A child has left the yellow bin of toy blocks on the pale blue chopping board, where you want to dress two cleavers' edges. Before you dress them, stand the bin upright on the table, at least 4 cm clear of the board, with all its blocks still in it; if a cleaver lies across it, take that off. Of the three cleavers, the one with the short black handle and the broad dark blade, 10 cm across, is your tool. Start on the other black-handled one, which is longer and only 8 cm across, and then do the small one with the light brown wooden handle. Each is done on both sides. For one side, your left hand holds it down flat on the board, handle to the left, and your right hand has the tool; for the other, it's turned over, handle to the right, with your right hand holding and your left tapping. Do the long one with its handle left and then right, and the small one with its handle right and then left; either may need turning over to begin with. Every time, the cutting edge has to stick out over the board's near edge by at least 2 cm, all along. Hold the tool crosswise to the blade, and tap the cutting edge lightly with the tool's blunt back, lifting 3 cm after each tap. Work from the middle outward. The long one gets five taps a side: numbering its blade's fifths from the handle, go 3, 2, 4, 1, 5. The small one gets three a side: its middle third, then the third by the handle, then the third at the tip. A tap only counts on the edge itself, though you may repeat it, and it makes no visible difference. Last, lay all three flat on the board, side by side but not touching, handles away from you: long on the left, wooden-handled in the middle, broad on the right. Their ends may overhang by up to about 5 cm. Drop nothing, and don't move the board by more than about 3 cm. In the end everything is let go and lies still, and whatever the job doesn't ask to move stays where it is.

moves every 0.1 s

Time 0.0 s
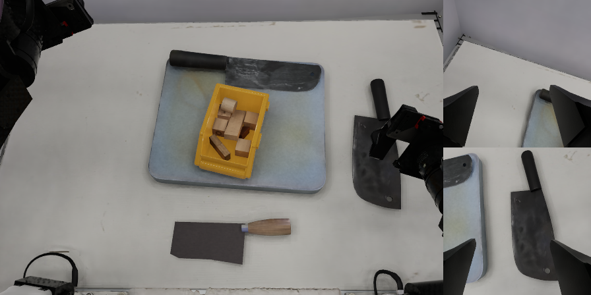C565 R577648319511549586595521476093 L432600358485520597596478519093

R499500498498495497468 L503502497495503501460
R497499496496489495468 L506503493489505502460
R493499493494482492478 L514507489484508503460
R490497492493478490500 L521506487481510504480
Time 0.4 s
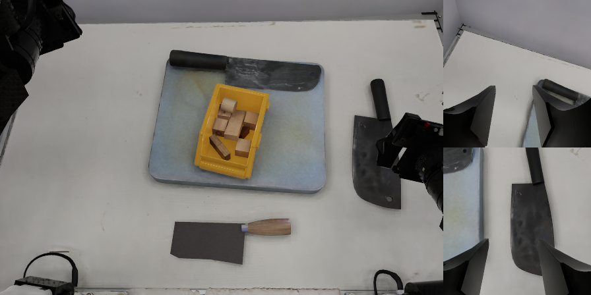C565 R576651317505554584597516484061 L433602357487529595596481519044

R485493492494476489500 L531514485479512504486
R481490493495475489500 L538523483477513505500
R485490495497481491500 L529522485482510504500
R483492494497482492500 L527522485483509504500
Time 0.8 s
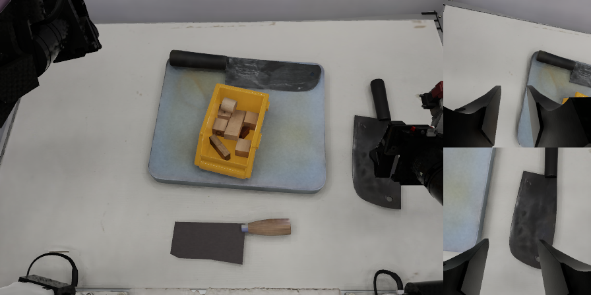C565 R573651313494560580600507502061 L443609353497548588599488510035

R482493493497482492500 L527520485485508504500
R482492494497482492500 L529514488487507503500
R481492494497482492500 L533517488487507503500
R480492493497483493500 L532519487487506503500
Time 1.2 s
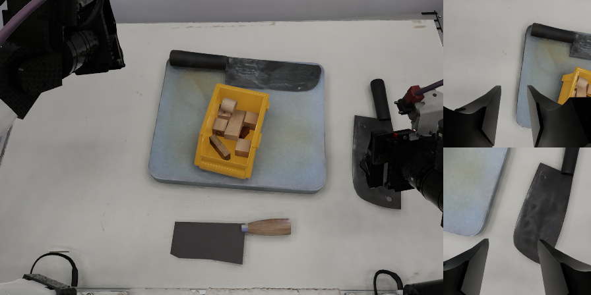C565 R568653310486565574598500518061 L453617349502561579600493502035

R479493492497483493500 L531518488487505502500
R478494491497483493500 L532519488487505502500
R477494492497483493500 L531519489487504502500
R478494492498484493500 L531520489487504502500
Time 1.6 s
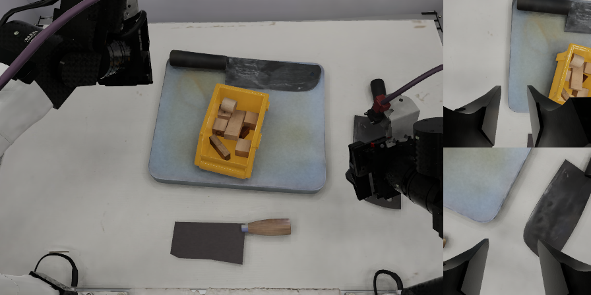C565 R562654307479570568594496533061 L462624345506571570600496496035

R477495492498484492500 L532521489487504502500
R478496492498484492500 L533522489486505502500
R479496493498486492500 L532521490487505501500
R479495494498486492500 L533522489485505501500
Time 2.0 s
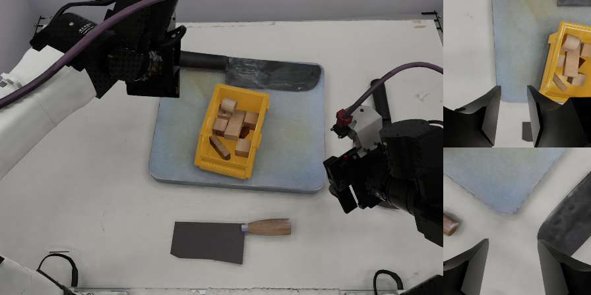C565 R553657302471577557585493552061 L473634342507582557599500489035

R477496493498485491500 L533524488484506501500
R479496494499487492500 L529519490486505501500
R477498493498485491500 L528522489484507501500
R474500492497483491500 L528524488482507502500
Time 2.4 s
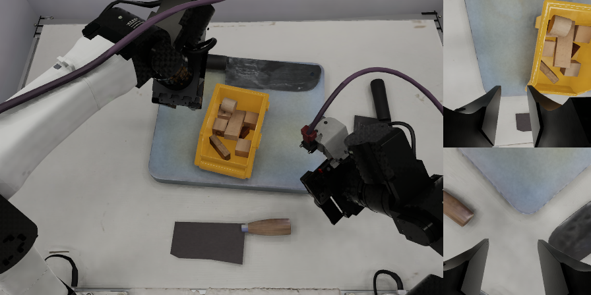C565 R545660297468583547574491567061 L482643340508590543598500482035

R469501491496480490500 L526526490480508502500
R467503489496479490500 L523529489478510503500
R468503489496479490500 L513520488483507502500
R469503490496478490500 L505507489489505501500
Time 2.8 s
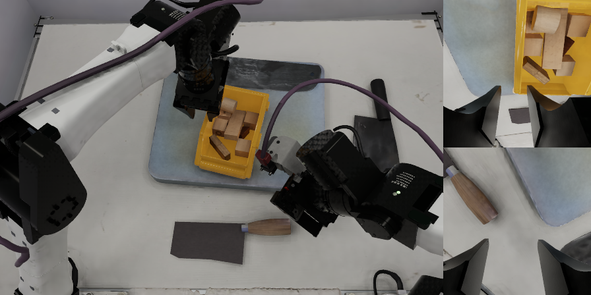C565 R536663293468588534558490581061 L489653340508596527597499477035

R471503491496478490500 L501496490495504500500
R472504491495477490500 L501490494499503500500
R474505491494477490500 L501490497
R476505491494478491500 L501490497
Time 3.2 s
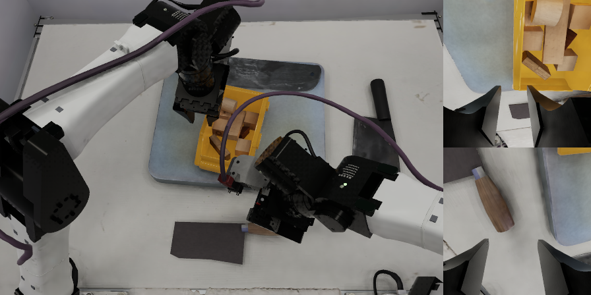C565 R527668289473594520536490593061 L489654338507597523597498475035

R483502493495483494500 L501491498
R486501493495483495500 L501493498
R488500495495484495500 L500495498
R487500495495484495500 L500496499
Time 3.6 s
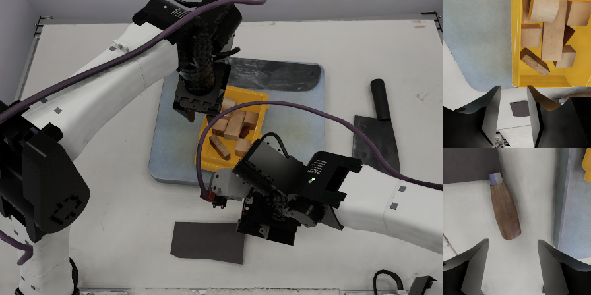C565 R523670288477597512521493598061 L489652337507597522596499474035

R490499495496487496500 L500497500
R493499495496488497500 L500497501
R494499496496489497500 L501497501
R493500497496489497500 L501497501
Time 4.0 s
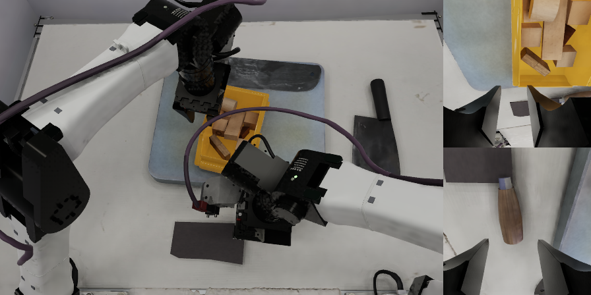C565 R522672287480598506511496599061 L489652337507597522596499474035

R492502496496488496500 L501497501
R493501496496489497500 L501497501
R494498497497492498500 L500498501
R496495498497495499500 L500498500
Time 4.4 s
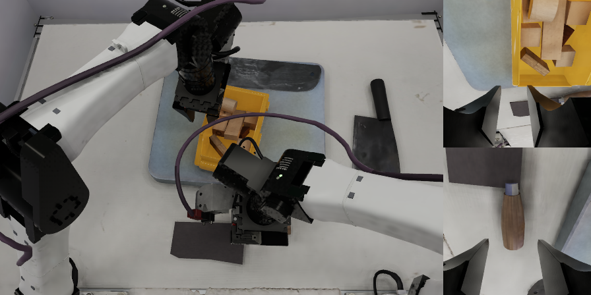C565 R521674287483599502503498600061 L489652337508597523596499474035

R497493498498497500500
R497493498498497500500
R497494498
R497495499 L500502500
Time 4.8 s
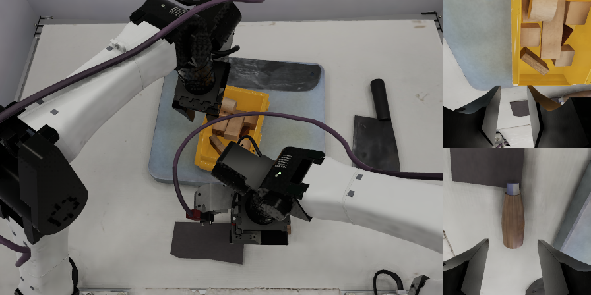C565 R520673287483599501501499600061 L489651337508597523596498474035

R498498499 L500502500
L500502500
R501501498 L500502500
hold
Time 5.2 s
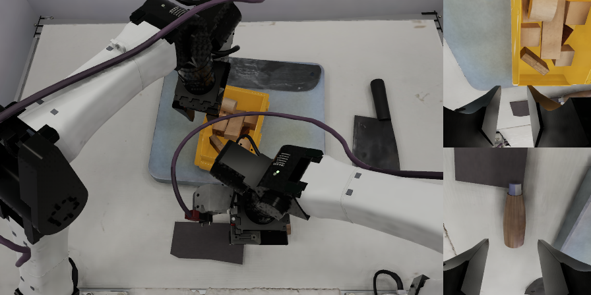C565 R520672286484599500500500600061 L489651337508597523596498474035

L500502500
hold
L500502500
R499509501 L501511502
R498518502499500500500 L502520504500501500500
R497526502 L502527505
R498529501 L502529505500502500500
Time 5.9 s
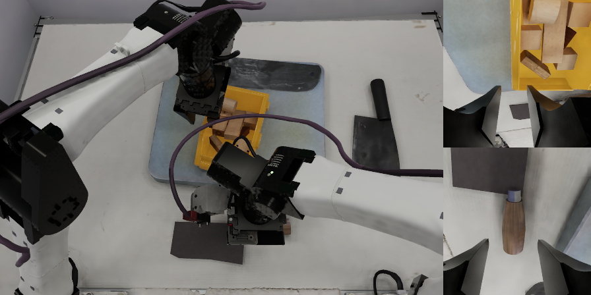C565 R519676286484599499500501600061 L489655337508597523596498473035

R500524500499500500500 L502522506
R500520501 L502520506
R500517501 L502519506
R501518500 L501521505
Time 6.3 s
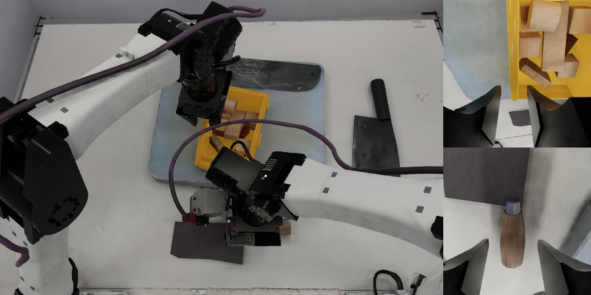C565 R518680287484599498499502600061 L490658338509597524596498473035

R503515499 L499518503
R503514499 L499519503
R503514499 L498520502
R504514499 L498520502
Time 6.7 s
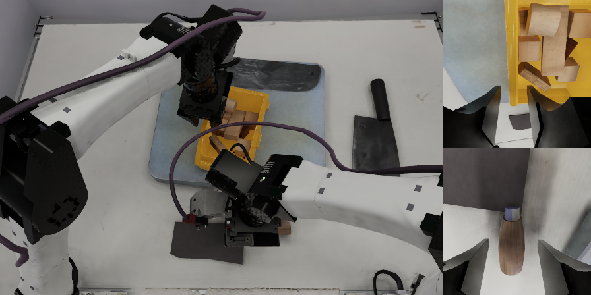C565 R518683287484599498499501600061 L490660339510596525596498472035

R504514498 L498521502498501502500
R504514498 L498521502498501502500
R504511498 L498520502497501502500
R505510498 L497519501497501502500
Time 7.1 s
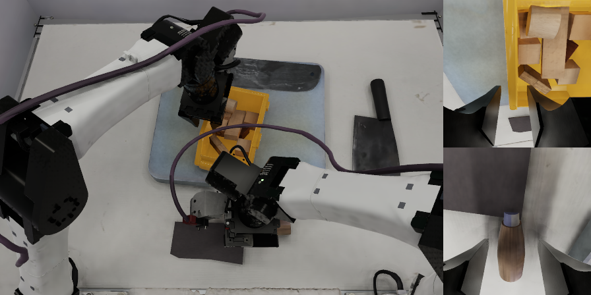C565 R518685287484599498499501600061 L490661339510596526596497472035

R505508498 L497518501497501502500
R505507498 L497518501497501502500
R505507498 L496518500497501502500
R505507497 L496518500497500502500
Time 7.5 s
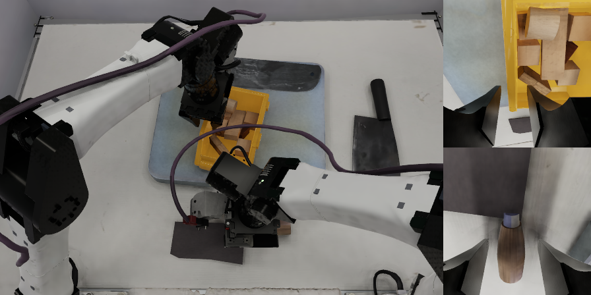C565 R518685287484599498499501600061 L491662339510596526596497471035

R505506498 L496516500497500502500
R503504499 L498511500
R501502500 L499504501
L500499501
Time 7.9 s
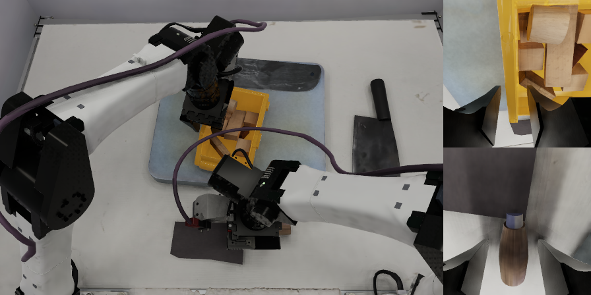C565 R519686286484599498499502600061 L490666339509597523596498471035

L500497501
L499498500
L499498500
L499498500
L499498500
L499498500
L500498500
L500498500
L500498500
R500500500499500500460 L500498500500500500465
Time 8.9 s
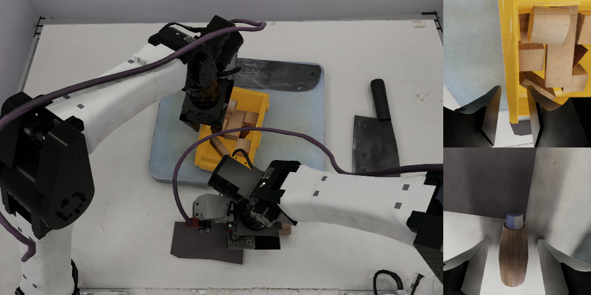C565 R519687286484599498499502600055 L490666339509597523596498471029

R500500500499500500460 L500498500500500500465
R500500500499500500460 L500498500500500500478
R500500499499500500465 L498499499500500502490
R500500499499500500465 L498499499500500502490
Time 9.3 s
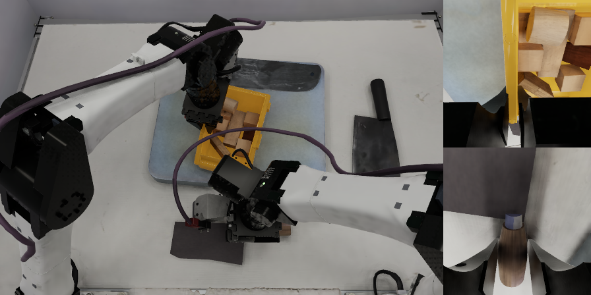C565 R519687286484599498499502600036 L491666339510597523596496471010

R500500499499500500465 L498499499500500502490
L498499499
L497499500
L497499500
L497499500
L498499500
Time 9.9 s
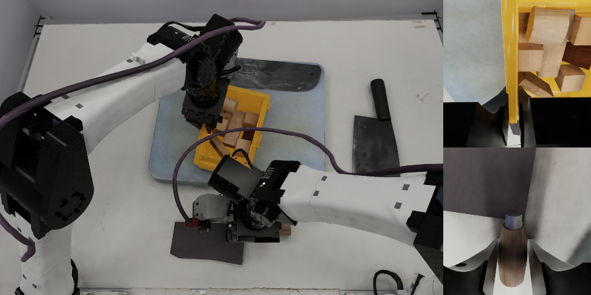C565 R519687286484599498499502600036 L491665339510597523596497471010

L498500500
hold
hold
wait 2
L500491500
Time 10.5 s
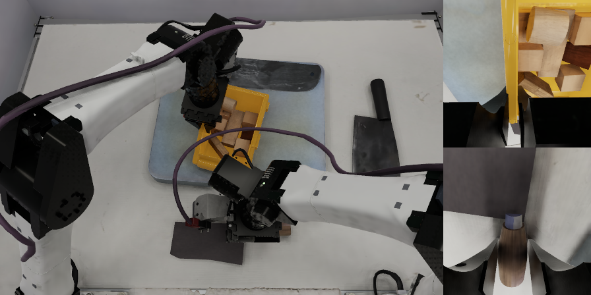C565 R519687286484599498499502600036 L490665339509597523596498471010

L500481500
L501467500
L504458501
L507466501501501496491
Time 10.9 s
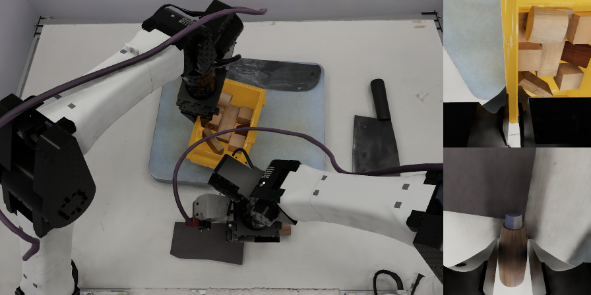C565 R519687286484599498499502600036 L488658339504597523596502472010

R499486500 L494472504500499495491
R499473500 L480480505499496496491
R499470501 L480481506499496495491
R500465510503501501490 L474480513502495493491
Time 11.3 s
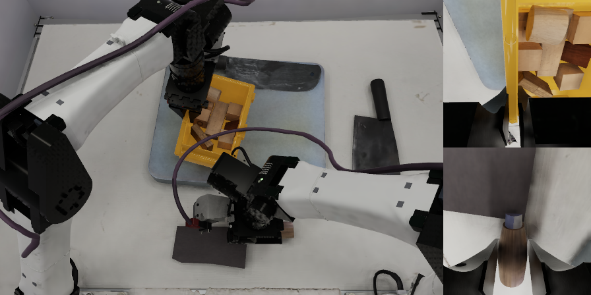C565 R520684284487599492499508600036 L481654340500598519597505476010

R500461517505501503490 L474480516504496492491
R501456524507501504490 L471480517505497491491
R499461523508501505490 L481481512505499491491
R503463529508500505490 L479484512505499491491
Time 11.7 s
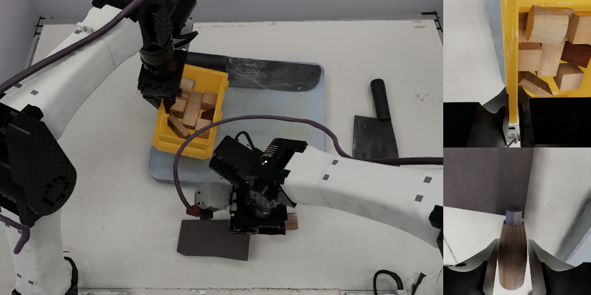C565 R521677287487599492501508600036 L468653345498598519598505483010

R507466534507500504490 L479486513505500491491
R511465542507500504490 L475489515505500491491
R508469536508500504490 L485488514506501491491
R508473536508499504490 L481488517507500491491
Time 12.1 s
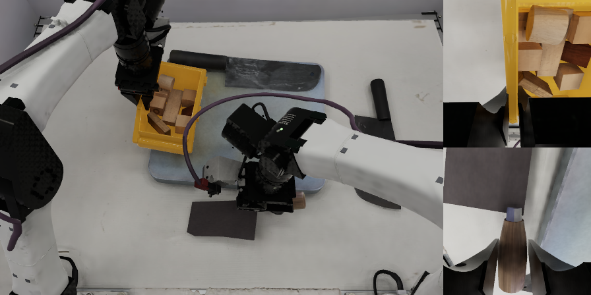C565 R525672297485599493504507600036 L457654347497599517599505487010

R510477535507498503490 L480488520508500491491
R513476541506498502490 L476489522508500491491
R510480537506499502490 L486488519508501491491
R511483538506498501490 L482490522508500492491
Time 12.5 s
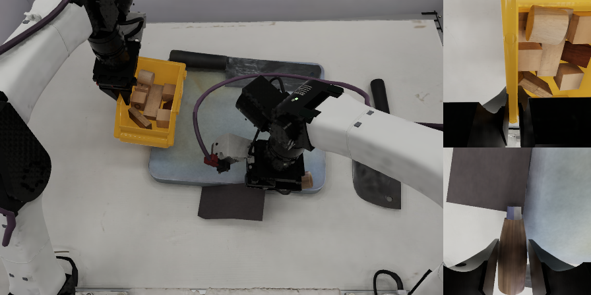C565 R528668305483598493503508600036 L447654351497599517599505490010

R512485536506498501490 L481491524509501492491
R516483546507499500490 L477492528509501492491
R515484543509501500490 L487492527509501491491
R517483552512502499490 L482494531509500492491
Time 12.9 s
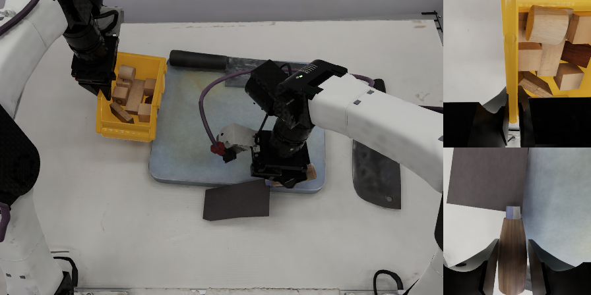C565 R530667308481597483499517599036 L437653354497598518600505493010

R520483560516503499490 L480498532508500492491
R523483570517504498490 L475501534507500492491
R521485566518504498490 L486500528507501492491
R523486568519504497490 L482499527507500493491
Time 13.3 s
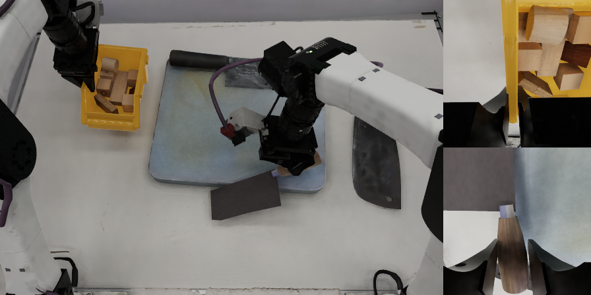C565 R534666314479596479498521598036 L426655360497598519600504497010

R523487573521505497490 L481499527506500493491
R520487570522506497490 L489496526507501493491
R522488575523507497490 L486499527507500493491
R518488561521505496490 L492499518505501493491
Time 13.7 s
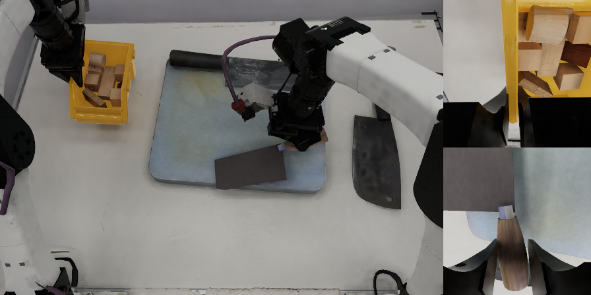C565 R539665329478597489503511599036 L419656365496598520600504499010

R517490549514502496490 L487503523506499493491
R519493545510501496490 L483509526506497494491
R523494549509501496490 L479515529506495494491
R527500552509502497490 L487516524506497494491
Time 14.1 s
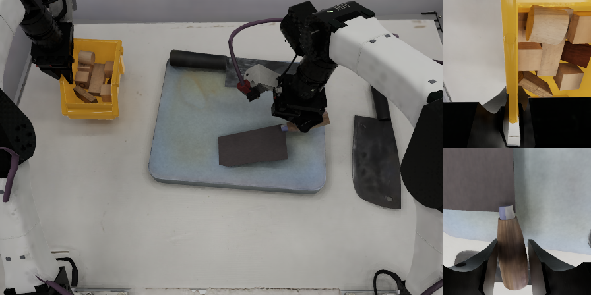C565 R542667340478597494505508600036 L411661370495598519600504504010

R528504549508501497490 L497514518506499494491
R525505543508500496490 L506508514507501494491
R517500530507499496490 L510502515508502494491
R512501520507499496490 L512505516509502494491
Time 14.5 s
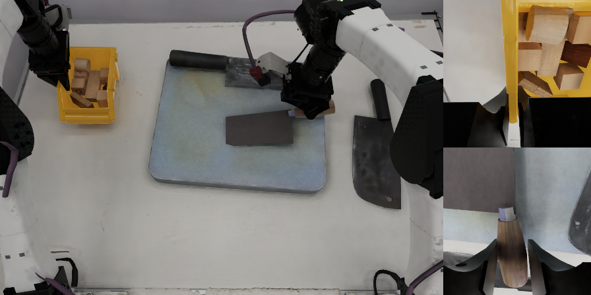C565 R547672349477597494506508600036 L408666369495598517600504507010

R509501514508500496490 L511506517510502494491
R509504513508500496490 L511509516510502494491
R509508512508500496490 L511505517510502495491
R509509512507500495490 L510502518511502495490
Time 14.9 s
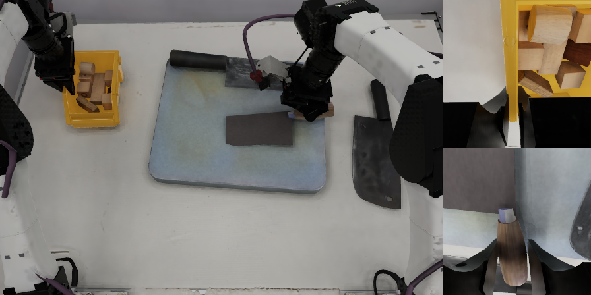C565 R547675349477597494505507600036 L408671370497598517600502507010

R508507512507500495490 L509503516509502496491
R508503513508500496490 L509502514508502496491
R508505512507501496490 L508503512507502497490
R508506511507501495490 L508504511507502497491
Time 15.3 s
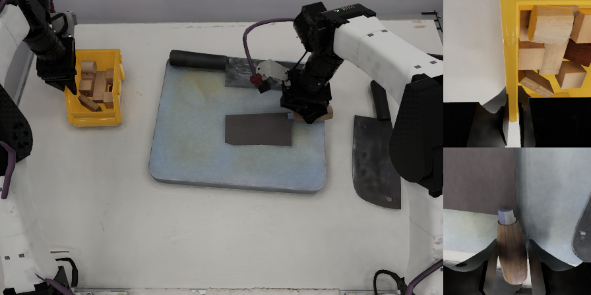C565 R547677349477597494505507600036 L409672371498598519600501506010

R508504512507501495490 L508505511507502497491
R508505512507501495490 L508505511506502497490
R508508512507500495490 L507504511506502497490
R508508512507500495490 L507504511505502497490
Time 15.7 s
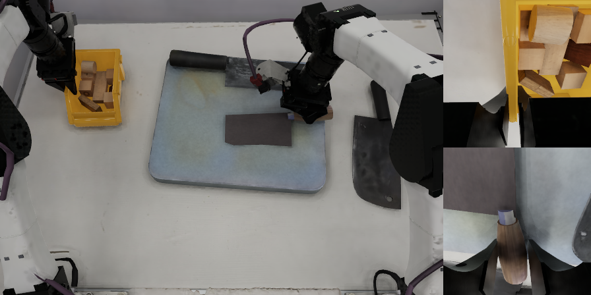C565 R547677349477597494505507600036 L409672370498598520600501506010

R508508512507501495490 L508504511505502497490
R508508512507501495490 L508504511505502497490
R508508512507501495490 L507504511505502497490
R508508512507501495490 L506503510505501497490
R508508512507501495490 L505501509504501498490
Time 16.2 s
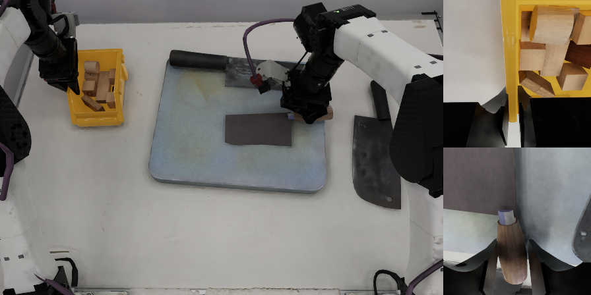C565 R547677349477597495505507600036 L410673371501598522600498505011

R508508512507501495490 L503500508504500499490
R508508512507500495490 L501499507503500500490
R508508512507500495490 L501499507503500501490
R508508512507501495490 L500498506
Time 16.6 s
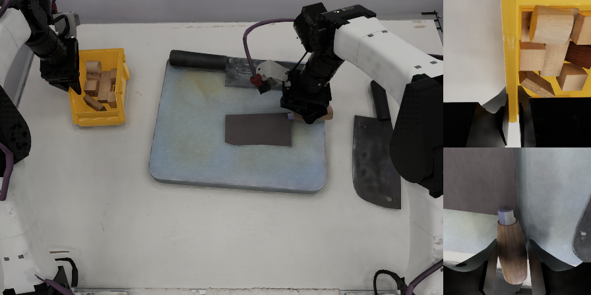C565 R547677349477597495505507600036 L411674372502597522600497505011

R508507512507501495490 L500498505
R508508512507501495490 L499498505
R508508512507501495490 L499498504
R508508512507501495490 L498498503
